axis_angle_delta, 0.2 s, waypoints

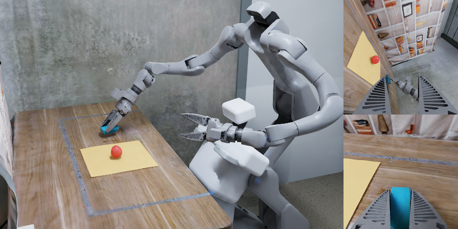R 708 -294 49, 70 12 -71, 17 -98 0, 53. L 445 132 187, 74 -67 4, -19 -15 97, 79. Camera 1064 1685 845, -32 -88 -34, -94 34 0

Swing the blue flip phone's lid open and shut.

right position: 0.0 0.1 -0.6; rotation: -0.07 0.74 0.67 0.1; gripper: 4.2
left position: 0.0 0.0 0.0; rotation: -0.50 -0.12 -0.85 0.1; gripper: 8.0
